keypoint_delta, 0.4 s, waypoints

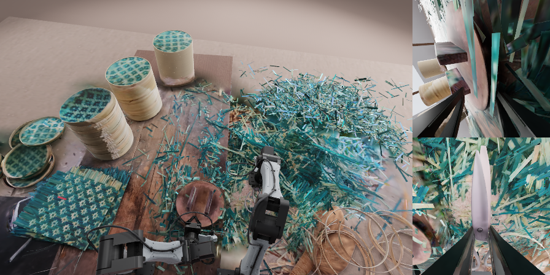R 242 984 397, -2 100 0, 100 2 -9, 26. L -54 1018 233, 6 62 79, -10 79 -61, 53. Camera 1111, 0 82 57, 100 0 0

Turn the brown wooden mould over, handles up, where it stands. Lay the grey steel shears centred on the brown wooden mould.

R500500500526500497474499502 L512473550502535435506558470
